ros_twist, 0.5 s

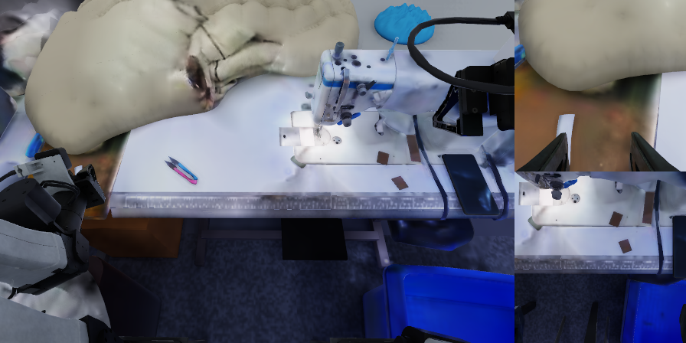R 275 -270 317, 45 2 -89, 2 -100 -1, 98. L 341 388 64, 89 30 -35, 33 -94 3, 41. Camera 48 2 571, 51 1 -86, 1 -100 0

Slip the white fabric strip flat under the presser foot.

right_twist: {linear: {x: 0.000, y: 0.000, z: 0.000}, angular: {x: 0.00, y: 0.00, z: 0.00}}
right_gripper: {position: 0.098}
left_twist: {linear: {x: -0.011, y: 0.026, z: -0.004}, angular: {x: 0.01, y: 0.02, z: 0.07}}
left_gripper: {position: 0.042}
